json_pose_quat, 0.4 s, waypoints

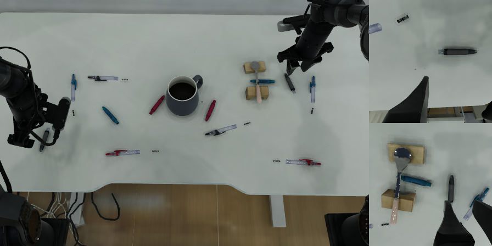R 451 -290 76, -2 1 -100, 23 -97 -1, 36. L 276 408 76, 3 29 -96, -99 10 0, 93. Camera -62 24 826, 42 0 -91, -1 -100 0
{"right": {"position": [0.451, -0.290, 0.076], "rotation": [0.005, -0.993, -0.118, 0.010], "gripper": 0.036}, "left": {"position": [0.276, 0.408, 0.076], "rotation": [0.107, -0.662, 0.735, 0.098], "gripper": 0.093}}

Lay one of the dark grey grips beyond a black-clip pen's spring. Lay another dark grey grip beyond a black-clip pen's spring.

{"right": {"position": [0.443, -0.292, 0.008], "rotation": [0.000, -0.991, -0.131, 0.008]}, "left": {"position": [0.267, 0.405, 0.013], "rotation": [0.096, -0.654, 0.744, 0.097], "gripper": 0.092}}
